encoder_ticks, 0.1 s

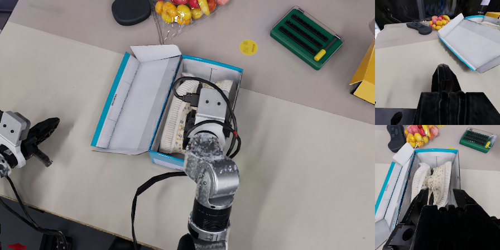R joints -80 24 -20 15 9 89 -33, 406 56 118, 72 19 -67, 22 -97 -4, 52. L joints 7 51 38 3 -35 27 -50, 287 355 68, 91 -24 -34, -25 -97 1, 0. Camera 84 -36 883, 35 15 -93, 40 -92 0
1139,2325,1824,2216,2155,3060,1672,52,2127,2629,2481,2081,1647,2360,1480,0

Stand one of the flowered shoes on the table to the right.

1142,2317,1830,2225,2145,3058,1664,51,2127,2629,2481,2081,1647,2360,1480,0
